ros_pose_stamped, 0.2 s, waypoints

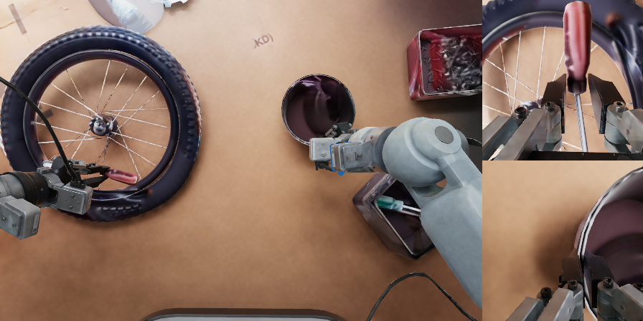R 398 -165 74, 17 28 -94, 97 9 21, 5. L 334 275 142, 22 -40 -89, -90 27 -34, 20. Camera 294 3 847, 9 0 -100, 0 -100 0
right_pose: {position: {x: 0.3981, y: -0.1651, z: 0.0744}, orientation: {x: -0.653, y: -0.739, z: -0.165, w: 0.029}}
right_gripper: {position: 0.0051}
left_pose: {position: {x: 0.3345, y: 0.2753, z: 0.1419}, orientation: {x: 0.559, y: -0.796, z: 0.233, w: 0.024}}
left_gripper: {position: 0.0196}

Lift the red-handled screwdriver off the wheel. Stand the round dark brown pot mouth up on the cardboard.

right_pose: {position: {x: 0.3946, y: -0.1290, z: 0.0747}, orientation: {x: -0.630, y: -0.759, z: -0.164, w: 0.034}}
right_gripper: {position: 0.0000}
left_pose: {position: {x: 0.3347, y: 0.2755, z: 0.1421}, orientation: {x: 0.559, y: -0.796, z: 0.234, w: 0.024}}
left_gripper: {position: 0.0000}
